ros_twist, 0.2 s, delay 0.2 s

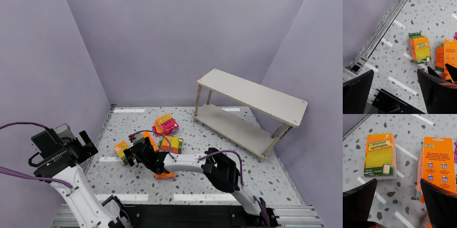R 280 254 97, 68 60 -42, 64 -77 -6, 87. L 178 433 259, 66 33 -68, 56 -82 14, 87. Camera -120 45 809, 70 2 -72, 1 -100 -2

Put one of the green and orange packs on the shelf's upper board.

right_twist: {linear: {x: -0.005, y: 0.060, z: -0.011}, angular: {x: 0.04, y: -0.14, z: -0.01}}
right_gripper: {position: 0.087}
left_twist: {linear: {x: -0.035, y: 0.037, z: -0.009}, angular: {x: 0.04, y: 0.12, z: 0.12}}
left_gripper: {position: 0.087}
